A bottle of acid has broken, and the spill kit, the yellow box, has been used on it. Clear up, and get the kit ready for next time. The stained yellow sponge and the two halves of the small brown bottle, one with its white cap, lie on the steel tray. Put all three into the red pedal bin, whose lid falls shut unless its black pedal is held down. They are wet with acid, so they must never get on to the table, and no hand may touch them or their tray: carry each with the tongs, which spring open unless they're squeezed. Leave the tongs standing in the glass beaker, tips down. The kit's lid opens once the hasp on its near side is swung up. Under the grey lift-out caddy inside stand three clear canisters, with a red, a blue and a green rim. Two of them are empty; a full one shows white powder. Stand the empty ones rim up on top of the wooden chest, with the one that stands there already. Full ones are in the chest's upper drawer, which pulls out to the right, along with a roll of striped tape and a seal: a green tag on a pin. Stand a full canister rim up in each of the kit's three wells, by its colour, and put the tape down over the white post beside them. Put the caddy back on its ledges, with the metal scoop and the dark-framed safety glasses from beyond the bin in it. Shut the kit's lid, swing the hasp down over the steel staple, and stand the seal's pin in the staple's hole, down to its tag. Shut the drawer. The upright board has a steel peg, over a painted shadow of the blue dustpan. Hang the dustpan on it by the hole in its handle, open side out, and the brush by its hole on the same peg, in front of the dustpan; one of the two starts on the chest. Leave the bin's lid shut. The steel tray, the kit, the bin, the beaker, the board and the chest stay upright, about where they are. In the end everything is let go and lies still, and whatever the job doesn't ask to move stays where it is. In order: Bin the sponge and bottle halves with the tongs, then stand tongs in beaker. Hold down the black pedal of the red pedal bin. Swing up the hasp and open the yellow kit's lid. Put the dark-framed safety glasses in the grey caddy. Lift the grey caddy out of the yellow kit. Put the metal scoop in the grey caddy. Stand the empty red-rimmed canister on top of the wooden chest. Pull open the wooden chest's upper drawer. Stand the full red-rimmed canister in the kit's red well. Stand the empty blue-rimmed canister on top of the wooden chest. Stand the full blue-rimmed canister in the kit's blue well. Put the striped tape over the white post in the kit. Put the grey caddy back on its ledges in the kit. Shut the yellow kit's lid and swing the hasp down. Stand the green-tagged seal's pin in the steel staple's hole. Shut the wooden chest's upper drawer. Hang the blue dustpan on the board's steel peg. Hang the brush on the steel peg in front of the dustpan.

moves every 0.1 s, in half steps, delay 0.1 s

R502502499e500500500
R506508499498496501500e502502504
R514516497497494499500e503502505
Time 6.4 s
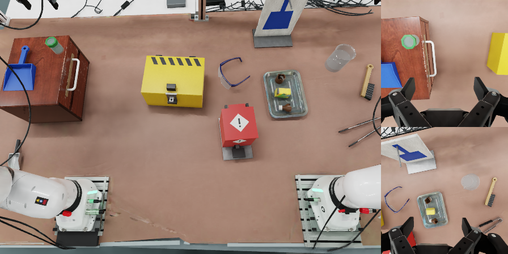C571 R634656411493600502598508480089e634593291 L375645404498600505600502496088e372592284

R525528496495488498500e505504511
R538540494493482499500e507506514
R549550491490476498500e510508520
R557560489488472499500e514510522
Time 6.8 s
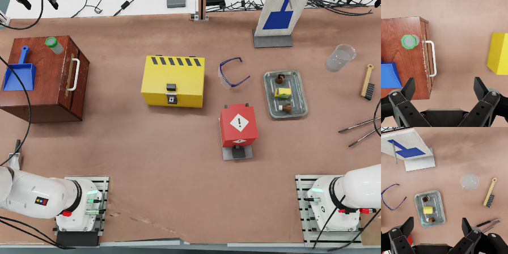C571 R638661410492600498599507485089e635594292 L375645404498600505600502496088e372592284

R563566484487468500500e517510525
R570574478485466501500e520512526
R575578471483462502500e523514529
R579584465482458505500e528514529
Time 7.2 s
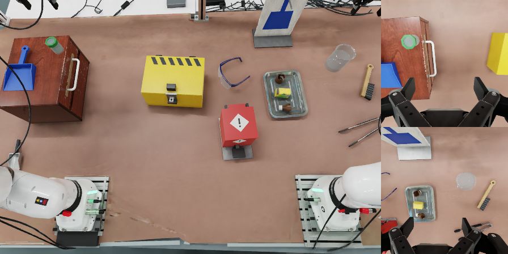C571 R646670408492599492600508498089e637595296 L375645404498600505600502496088e372592284

R582588459482456509500e532516528
R584590453481454512500e539518528
R587594445481452516500e543520528
R586594439481450521500e549522527
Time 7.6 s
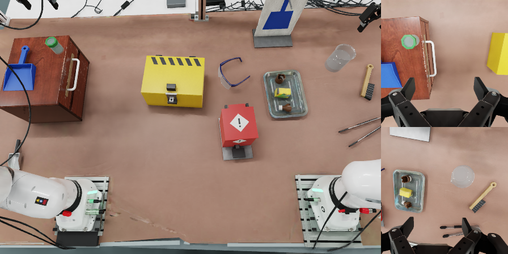C571 R659685402490598481597513518089e642598300 L375645404498600505600502496088e372592284

R584596431481448525500e555524524
R581594425483448529500e560524521
R577592421485446532500e564526517
R570590417489446537500e566526511
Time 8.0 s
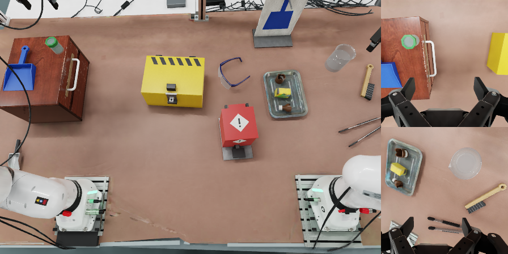C571 R675702391483593468585530543089e651602304 L375645404498600505600502496088e372592284

R564586414492446542500e571528507
R560584411496446545500e572528501
R554578408499448547500e576530495
R546574409503448550500e577530488
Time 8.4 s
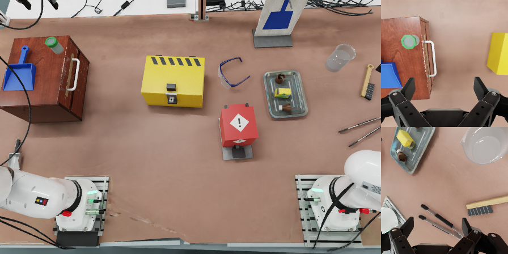C571 R685716378472587460563548561089e662606305 L375645404498600505600502496088e372592284

R539568409506450553500e579530483
R532562412511452553500e578530476
R526558413516454554500e577530470
R520552416519454555500e574530465
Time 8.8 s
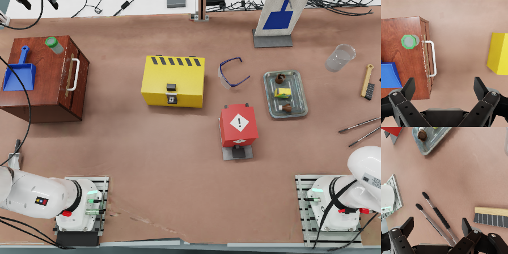C571 R692727364460580456532557575089e673610302 L375645404498600505600502496088e372592284

R516544420523456554500e571530459
R510538426526458552500e569530454
R506532432530462550500e564528450
R502526436532464549500e561526447
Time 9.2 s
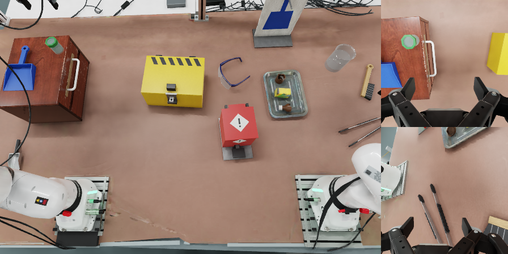C571 R695735353448573457501551586089e683615296 L375645404498600505600502496088e372592284

R500522442532466546500e555526445
R498518447533468544500e551526445
R496514453534470541500e546524445
R494510458534472537500e542522445
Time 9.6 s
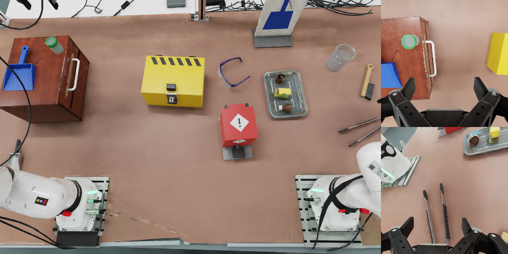C571 R696739344438568460478534591089e691619289 L375645404498600505600502496088e372592284

R494506461532476533500e536520446
R494502465531478529500e530516449
R494500470529480526500e526514453
R494498474526482520500e521512458
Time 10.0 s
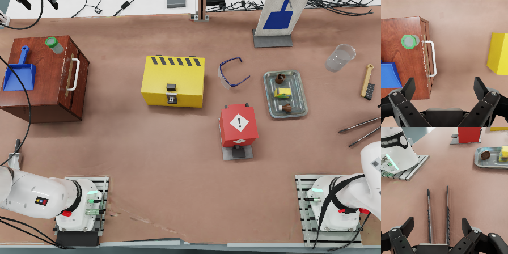C571 R696741339432564464465515593089e696621282 L375645404498600505600502496088e372592284

R492496479522486518500e518510464
R492496484518488513500e512508471
R494496488512490510500e509506478
R494494492507492505500e506504486
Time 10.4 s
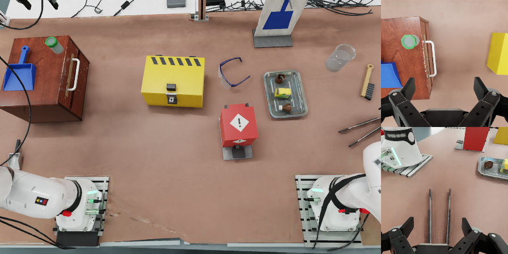C571 R696741337429562467461503592089e698623279 L375645404498600505600502496088e372592284

R493494495504492504500
R493494495504494503500
R495494494504494503500
R496494493
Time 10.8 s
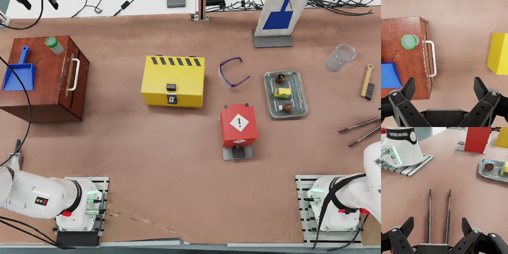C571 R695741337429562467459502591089e699623278 L375645404498600505600502496088e372592284

R499496494
R498500496
hold
hold
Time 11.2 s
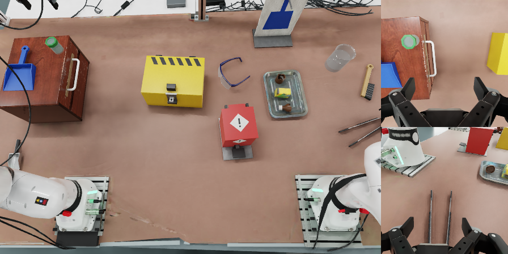C571 R695740336429562467458500591089e699623277 L375645404498600505600502496088e372592284

hold
hold
hold
hold
R503520501 L524510490500506500460
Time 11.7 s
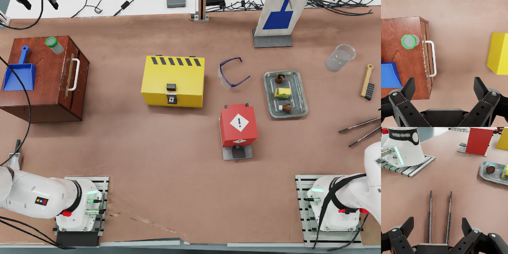C571 R695740336429561467458500591089e699624277 L375645404498600505600502496088e372592284

R503538501497500499500 L546522481500514500460
R504548503 L569532472502520499460
R503552505 L581536466504526500460
R505548509e524540499 L583536456504528500460
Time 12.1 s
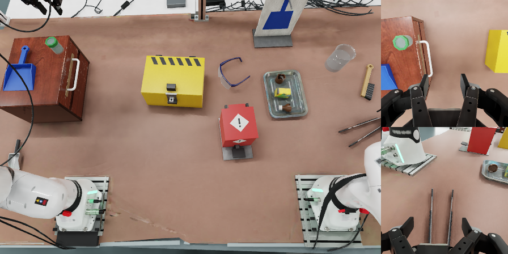C571 R695745335429561466457500590089e701626277 L383649404499600504599502490045e373592283

R505534511e521534496 L557522458504522500460
R507528514498504496500 L553520455504522500472
R508526516498506496500 L553520455504524500488
R509526513498506496500 L564526454507528501495
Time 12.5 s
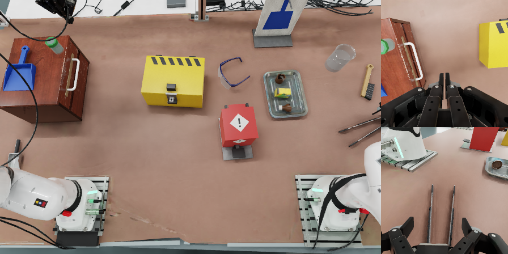C571 R694749335429561465456500590089e703629277 L393654400500600504598501481003e374591280

R510522511498506496500 L553522460507524501500
R510520511496506497500e518528491 L557524458505524502500
R510522511496506497500e518530491 L557524458505524502500
R508522512497508499500 L565528456505526502500
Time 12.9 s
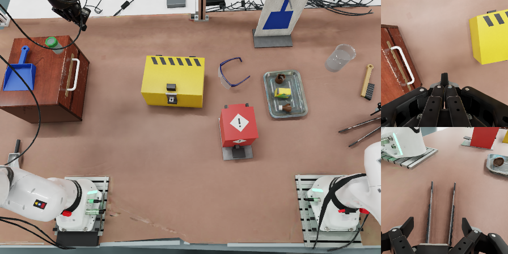C571 R695752335430562464455501589089e704632276 L405659395501600505595501470000e375590276

R506518512497508499500 L551520463505522502500
R506518512499508498500 L553522462507524501500
R508516512499506498500 L556522460507526501500
R508516512499506498500 L563526457507528501500
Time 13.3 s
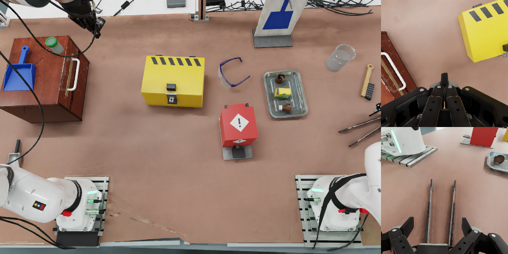C571 R694755335429562465456501590089e706634276 L415664391502600506592501460000e375590275

R508512512497506499500 L550520461504522500500
R508512512496506497500e512524492 L553520462504524500500
R507514510496506497500e513524491 L557522462506524499500
R505514511497506499500 L567526459506528499500
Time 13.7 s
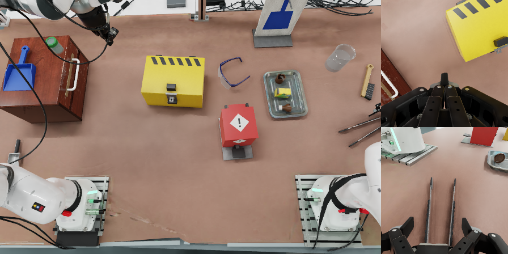C571 R695756335430562465456501590089e706635275 L425669387502600506587501450000e377590273

R505510509497506499500 L554520464506522499500
R505508509497506499500 L555520463506524499500
R505504511497506499500 L558522464506524499500
R505502511497506499500 L567526459506526499500
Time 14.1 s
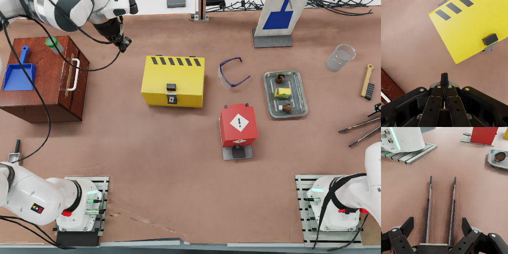C571 R695757335429562465456501590089e707637275 L434673383503600507582502442000e378590273

R507502510497506499500 L554520466504522500500
R504502507 L556522465504522500500
R502502504 L560524468506524499500
L568530466508526498500
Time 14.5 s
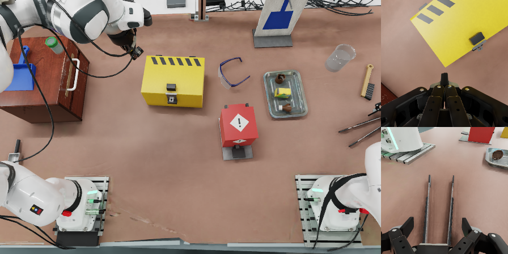C571 R695757337429562466458502591089e707638274 L445677377504600508575502434000e379590272

Re506510490 L555526472506522499500
Re505508488 L556528469506522499500
L560528468509524500500
L569532463509526500500
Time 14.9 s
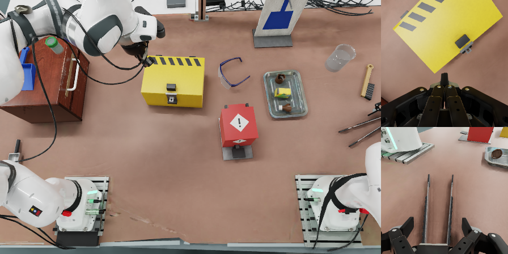C571 R695757337429562466459502591089e708639274 L455681371506599510568503427000e380590272

L554528470510522502500
R500500500499498498461 L555528468510522502500
R500500500499498498461 L557528467513522503500
R500500500500498500462 L563530461514522502500
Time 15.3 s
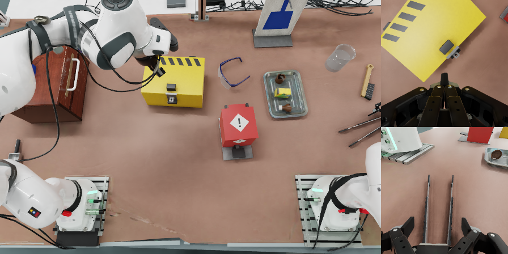C571 R695757337429562466459502591072e708639273 L465686365508599513560506420000e382590271

R500500500500500500478 L552526469512518501500
R500502500500500500493 L554526464513516500500
L554526461516516501500
L562528453518518500500
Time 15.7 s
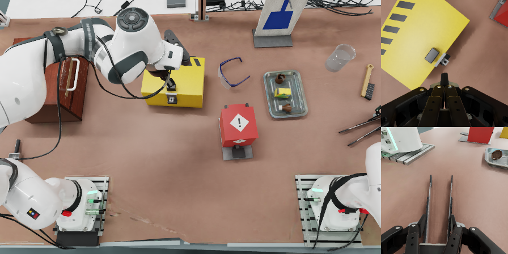C571 R695757337429561466458502591050e708639273 L474690359509598517552510415000e384590271

L550522461514514502500
L550522457515514499500
L552522456518514500500
L560526450520516499500
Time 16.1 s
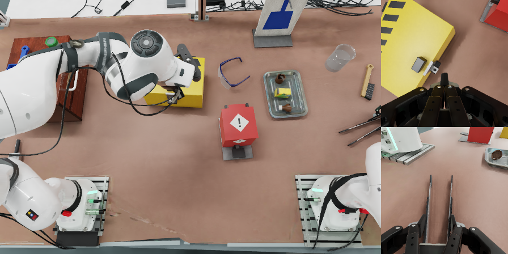C571 R695757337429561466458502591050e708639273 L481693352511597522545515412000e385590270

L549522455515512499500
L550522452517512498500
L552522451519514497500
L557524444523514497500
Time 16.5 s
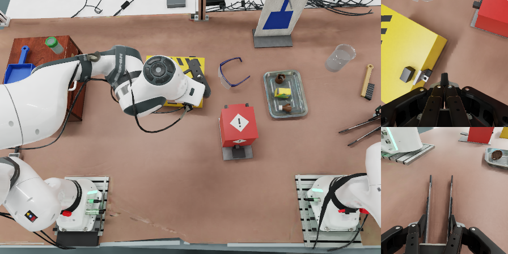C571 R695757337429561466458502591050e708639273 L490697344513595530538523411000e387590269

Re504506494 L547520451517512498500
Re504506494 L547520447519512497500
L549518446521512496500
L556520438522514495500
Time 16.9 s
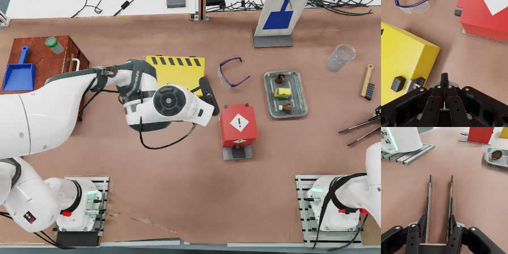C571 R695757337429561466458502591050e708639273 L497700335516591538532532411000e389591268

L546516445518510495500
R500488500 L547518443518512495500
R500474500 L549516442520512495500
R500460500 L554520434522514495500
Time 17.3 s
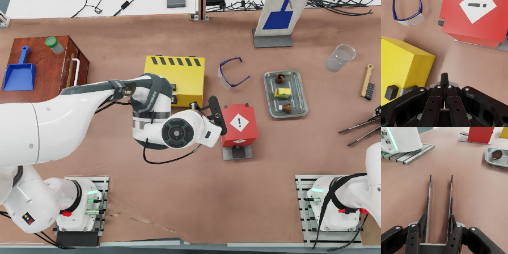C571 R695757337429562466458502591050e708639273 L505703326520586546527541413000e392591268

R499458498 L545516443518510495500
R502440495 L547518443518510495500
R504424494 L551516445521510496500
R504408494 L558514442525510496500
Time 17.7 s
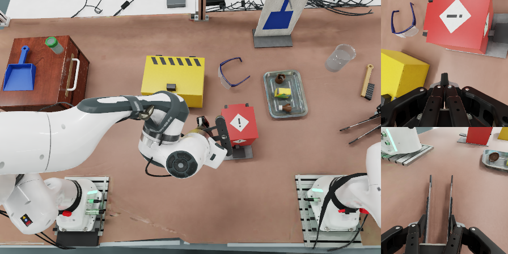C571 R696754338429562467459501591050e708638272 L510706317524582552523547415000e395592269

R503414492 L552510451521508498500
R503408496 L558514451521508498500
R504402500 L564518454521510498500
R506394504 L570524449523510497500
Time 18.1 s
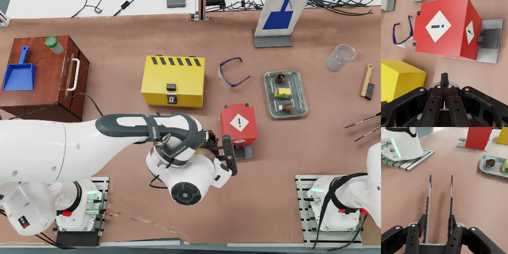C571 R697744339429562467458501591050e707635270 L517709307529575559518556419000e400595269

R504410503 L562520459519508497500
R504414503 L564536468516508496500
R504418503 L568548479513508495500
R504416504 L571560484513508495500
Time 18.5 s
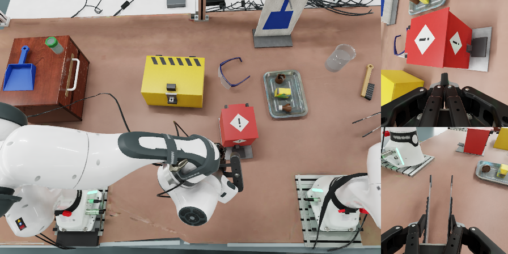C571 R699735341430563466458501591050e705631271 L523714300532571563515562423000e407598270

R502428504 L560552490510504497500
R502430504 L556560501505502497500
R500432504 L556564514
R500430504 L556568523503502496500
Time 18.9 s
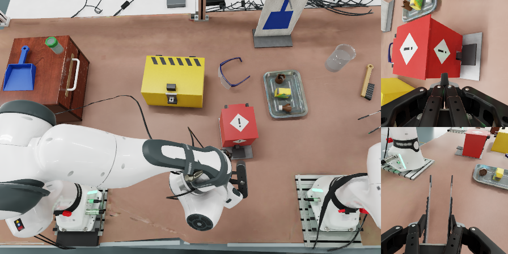C571 R701728343429562467458501591050e704629271 L529723298535569563513564424000e416604274

R501428506 L555576528
R501428506 L553576525499502498500
R497438504 L547558517
R494452501 L545548513
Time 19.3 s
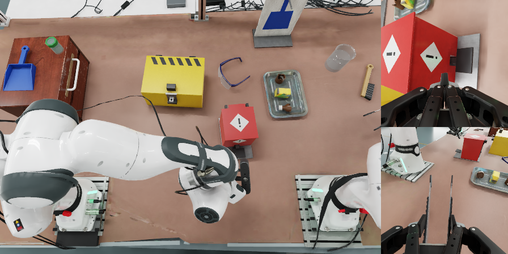C571 R703723344429562467458501591050e703628271 L534735301534570563512563423000e424611278

R490462498 L542536512500504496500
R487468497 L538526508500504496500
R487470497 L533524508500504496500
R492474497 L531520509500504496500
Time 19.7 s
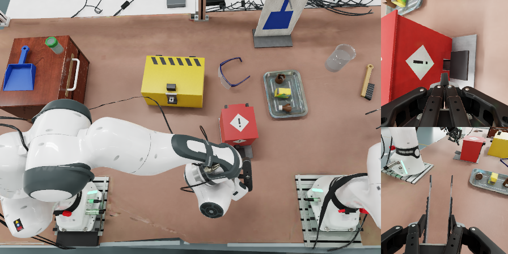C571 R702719344428561467459501591050e702627272 L537742303534571562511562422000e429616280

R495482498 L530518507502504495500
R496492497 L530516505502502495500
R498500496 L528516506502502495500
R497506495 L527512504502502495500
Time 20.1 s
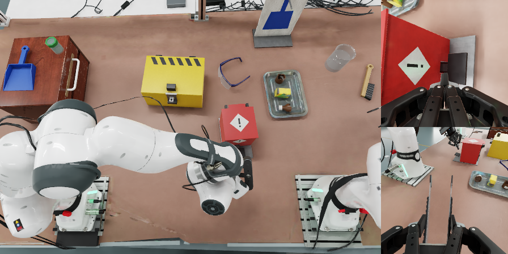C571 R702716345429562466458502591050e701625272 L538745304534571561511562422000e430618281

R497508495 L527512504502504495500
R498508496 L527512504500504496500
R497506499 L524508503
R498504501 L521502503
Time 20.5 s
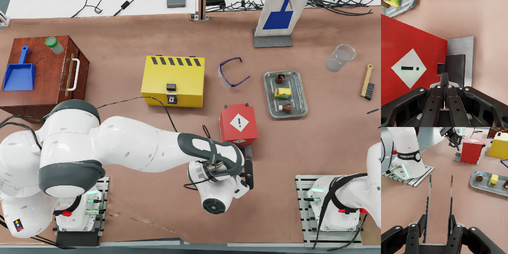C571 R702717344429561466459503591050e700624273 L539747304534572561511561422000e431620282

R499502503 L521498503
L519496502502502495500
R500502504 L519496502502502495500
R500502504 L519498502
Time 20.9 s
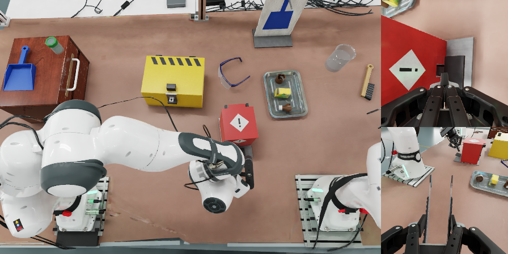C571 R702717344429561465458503591050e700624273 L540747305535572560511561421000e432621282

R500502504 L516498501
L511500499
L506500499
hold
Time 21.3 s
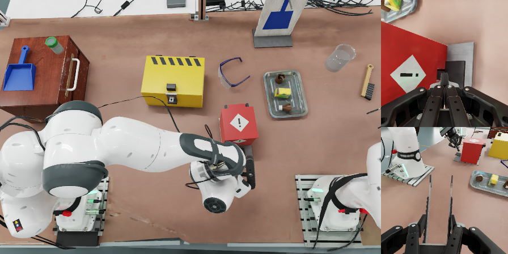C571 R702717344429562466458502591050e700624273 L542747305536571561511561422000e432621282

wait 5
R498502501499500498500e500500500
R492506506496500496500e496498511
R482512513491498491500e490492525
R471518523484498486500e481486543
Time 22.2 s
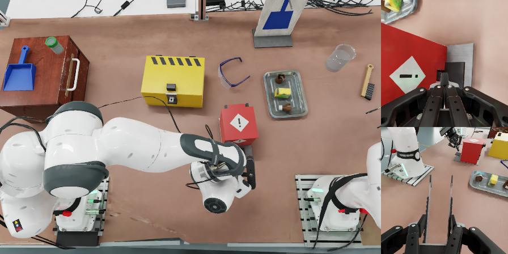C571 R701718345429562466458502591050e700624274 L542747305537571561512561422000e433621282

R461524533475498477500e472480564
R451530540469496469500e457470584
R447530542467496461500e440458598
R445526541464496451500e422446602
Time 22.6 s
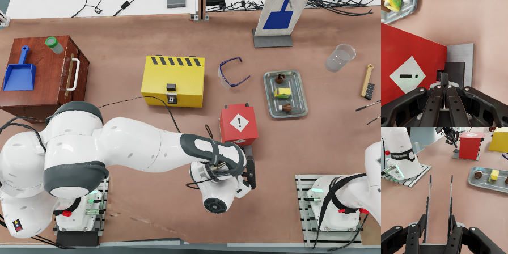C571 R692723352434563459458515590050e697624282 L542747305537571561512561422000e433621282

R445518541465496444500e404436602
R443508542468498438500e388430597
R441500548475498432500e372426589
R440492550480500429500e362424577
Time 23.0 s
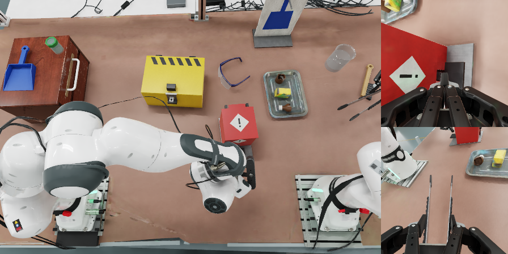C571 R682728359449569449462536585050e689620295 L542747305537571561512561422000e433621282

R439482553488504428500e353424563
R437470557494506427500e346426546
R432458561504508428500e345426527
R427446564512510431500e345428509
